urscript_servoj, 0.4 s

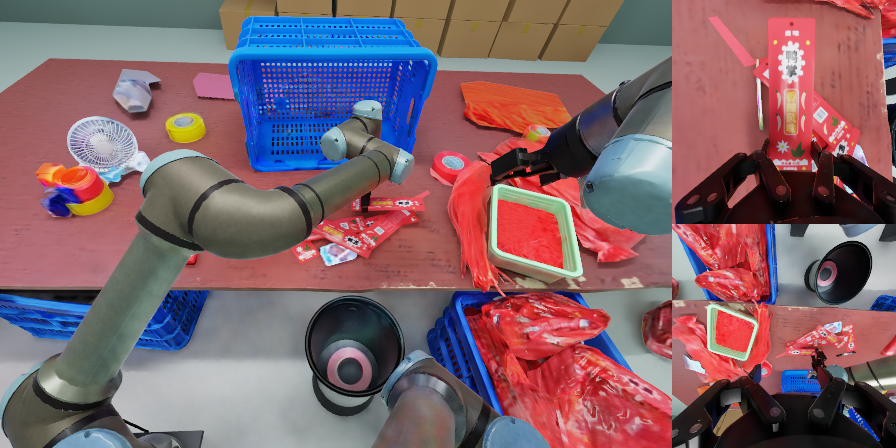R joints 46 -126 110 -96 -69 -41, 382 -359 427, 49 2 -87, -4 100 0, 88. L joints 49 -35 48 -100 -98 -125, 678 -160 63, -13 -8 -99, -99 10 12, 65. Camera -15 -14 769, 65 -5 -76, -3 -100 4
servoj([0.8010, -2.2050, 1.9174, -1.6706, -1.2129, -0.7220]) # right
rq_move(0) # right
servoj([0.8477, -0.6190, 0.8343, -1.7513, -1.7137, -2.1815]) # left
rq_move(66) # left

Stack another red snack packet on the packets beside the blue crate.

servoj([0.9049, -0.7412, 1.0105, -1.8039, -1.6880, -1.9329]) # left
rq_move(184) # left
